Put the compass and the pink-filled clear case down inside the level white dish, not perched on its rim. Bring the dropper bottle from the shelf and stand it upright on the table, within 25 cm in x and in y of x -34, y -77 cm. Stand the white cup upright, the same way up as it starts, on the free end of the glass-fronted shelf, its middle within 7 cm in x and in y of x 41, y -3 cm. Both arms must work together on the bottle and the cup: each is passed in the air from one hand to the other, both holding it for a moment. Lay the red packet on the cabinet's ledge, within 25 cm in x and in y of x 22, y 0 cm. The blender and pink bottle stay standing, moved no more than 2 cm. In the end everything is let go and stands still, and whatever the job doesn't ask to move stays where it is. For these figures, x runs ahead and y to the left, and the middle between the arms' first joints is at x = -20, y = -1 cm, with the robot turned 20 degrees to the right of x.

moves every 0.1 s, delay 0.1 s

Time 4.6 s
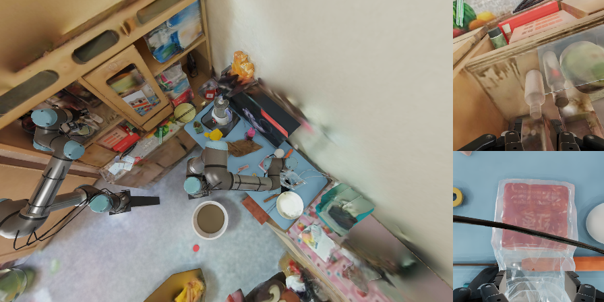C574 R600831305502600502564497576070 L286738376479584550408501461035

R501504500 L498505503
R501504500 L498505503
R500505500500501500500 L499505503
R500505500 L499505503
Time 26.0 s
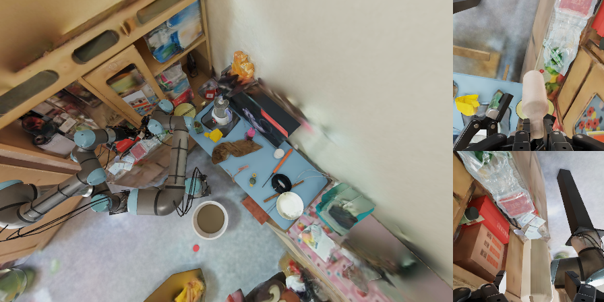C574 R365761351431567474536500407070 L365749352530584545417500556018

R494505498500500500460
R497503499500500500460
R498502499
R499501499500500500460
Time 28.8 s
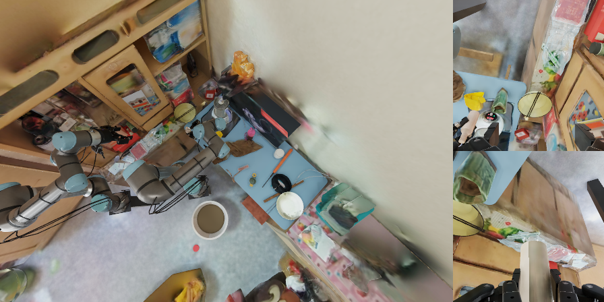C574 R438781364427567514481500402036 L360733343530584545417500556087

R617535489501530500490
R615536484501530500490
R614537479501531500490
R612538474501531500490
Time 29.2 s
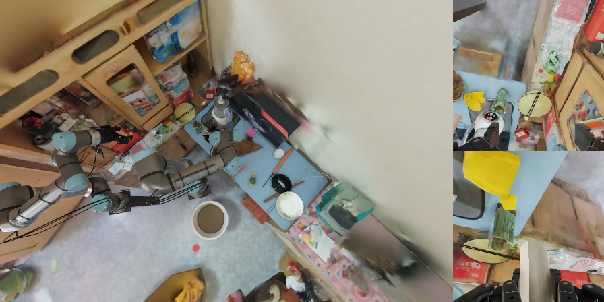C574 R467789362433567532458500409036 L360733343530584545417500556087

R611539470501531500490
R609540466501532500490
R607540462501532500490
R605541457501533500490
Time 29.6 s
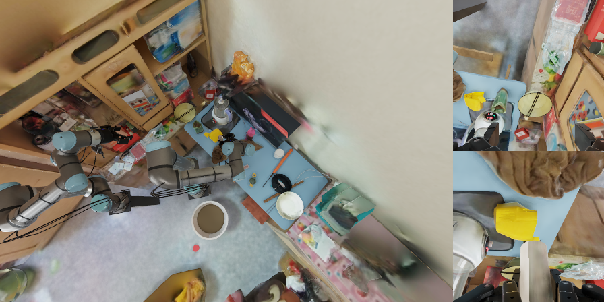C574 R493798356443567548436501423036 L360733343531584545417500556087

R603541454501533500490
R602542452501533500490
R601542450501533500490
R601542449501533500490
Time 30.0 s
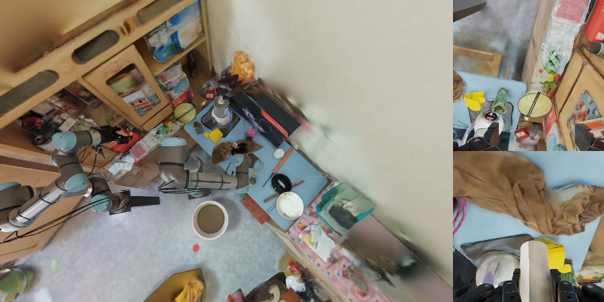C574 R519808346459566563417502444036 L360733343530584545417500556087

R601542449501533500490
R600542448502533500490
R600542448502533500490
R594544451502531500490
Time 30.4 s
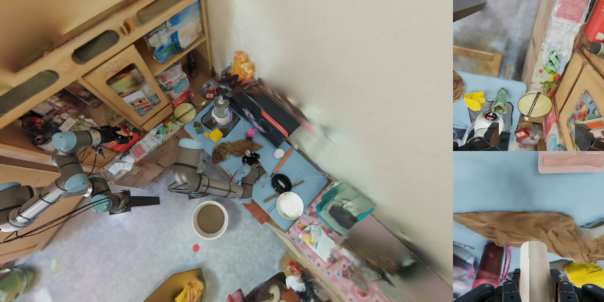C574 R543818335478566572405502468036 L360733343530584545417500556087

R588546454501529500490
R569544464501522500490
R550542473501516500490
R531535483500510500490
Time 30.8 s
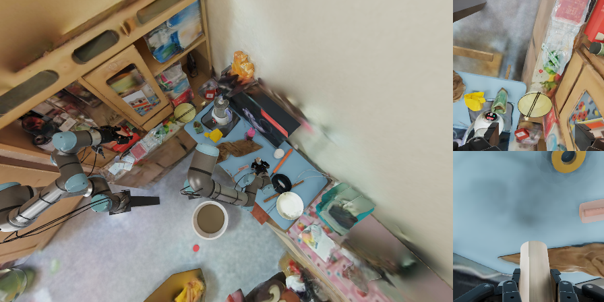C574 R564829324495565576400502492036 L360733343530584545417500556087

R518528490500506500490
R509523494
R504520497
R502515498
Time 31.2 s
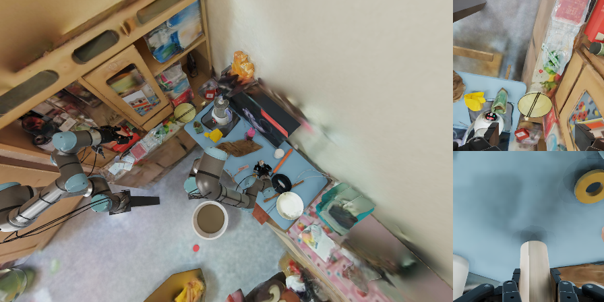C574 R570837321500565576400503498036 L360733343530584545417500556087

R501510498
R501506498500500500526
R501503498500500500526
R500501499500500500526
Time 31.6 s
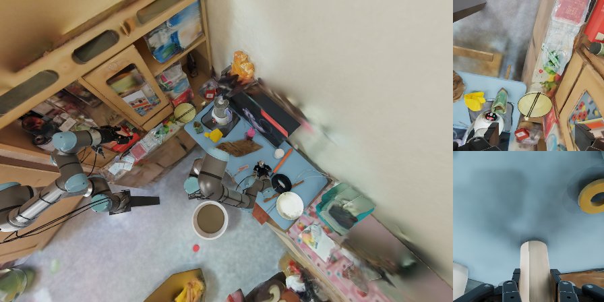C574 R570839321500565576400502498036 L360733343530584545417500556087

R500501499500500500526
R500500499500500500522
R500500499500500500507
hold
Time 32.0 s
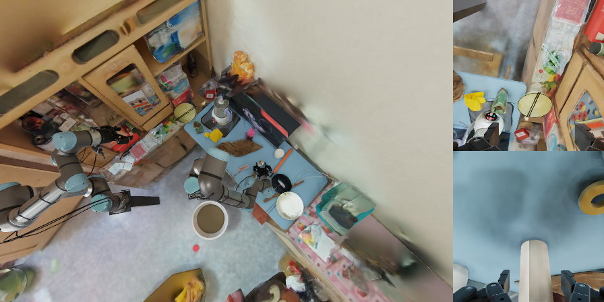C574 R570840321500565576400503498062 L360733343530584545417500556087

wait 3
R500488494
R500475489
R501457486
R501443486
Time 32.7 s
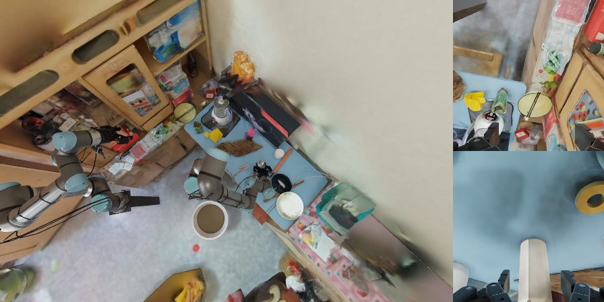C574 R570837320500565576400502498062 L360733343530584545417500556087

R498438483494503501513
R494437480488506502513
R488461472477512505513
R483485464468517507513
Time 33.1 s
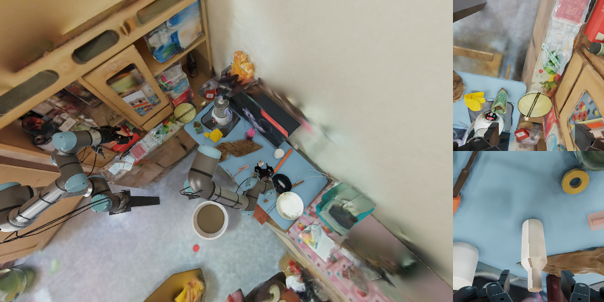C574 R569824316501568573400501500067 L360733343530584545417500556087

R479512457460521508500
R477532452455524509500
R476543450453525509500
R476548449453525509500
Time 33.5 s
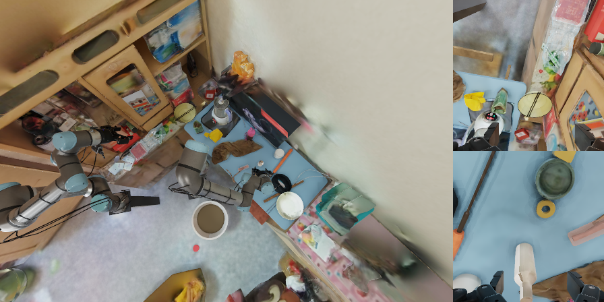C574 R565823308504585553401497513075 L360733343530584545417500556087

R479544455458522507500
R482538461464519506500
R488527473475514504500
R492517483484509502500
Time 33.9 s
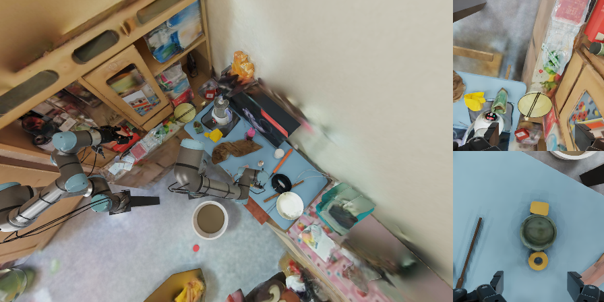C574 R559836295504599514406499535075 L360733343530584545417500556087

R496509491491505501500
R498504496496502501500
R499502499
hold
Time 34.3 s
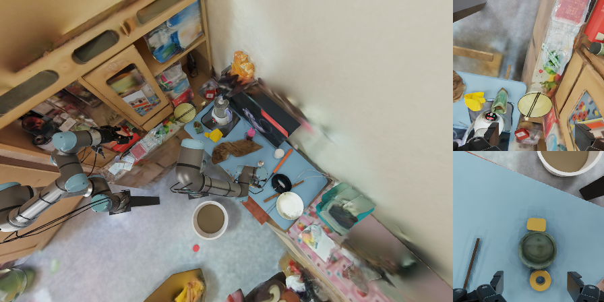C574 R558839291503600504408501540075 L360733343530584545417500556087

hold
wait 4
R496508494500501499500
R492516487500502499500
R490522484
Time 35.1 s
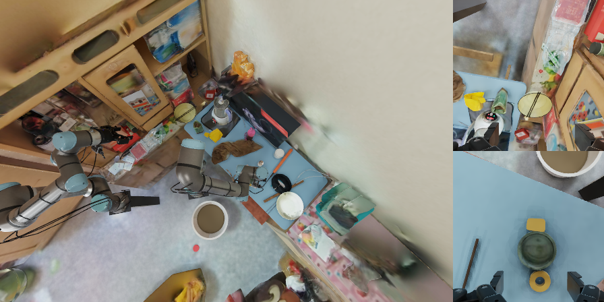C574 R557839291503600503409501540075 L360733343530584545417500556087

R489525483
R491523486
R493521490500502500500
R495519492
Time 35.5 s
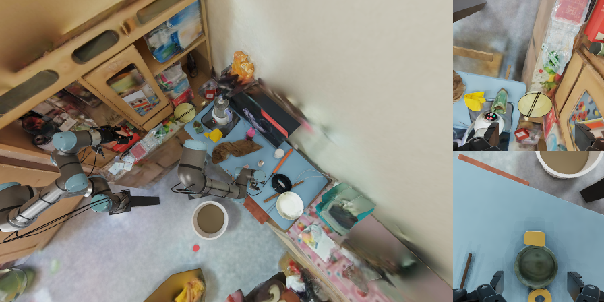C574 R555845288503600503409502542075 L360733343530584545417500556087

R496518494
R497513496
R498509497
R498505498500500500460
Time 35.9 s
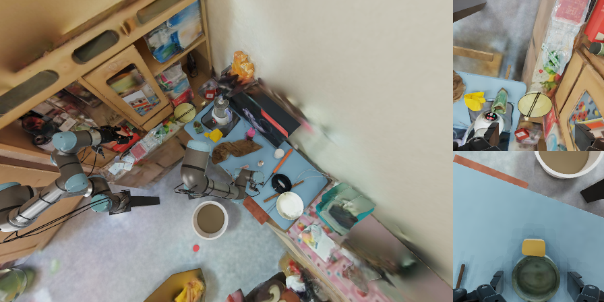C574 R554849286503600503410502543075 L360733343530584545417500556087

R499503499500500500460
R499502499500500500460
hold
R500501499500500500460
